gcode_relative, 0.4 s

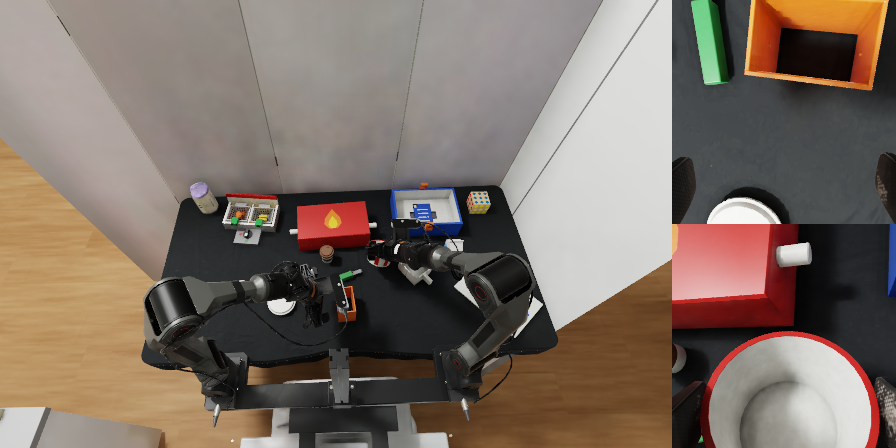R 333 -136 96, 53 30 -79, 13 -95 -28, 88. L 176 57 108, 22 -19 -96, -96 -22 -17, 98. Camera -199 -4 1042, 55 1 -83, -3 -100 -3

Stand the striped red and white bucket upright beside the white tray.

T1 G91 G1 X1.5 Y-1.9 Z-4.1 A-4.3 B-10.5 C12.3 S46.5
T2 G91 G1 X13.0 Y23.1 Z-0.8 A14.9 B4.3 C-3.4 S99.5
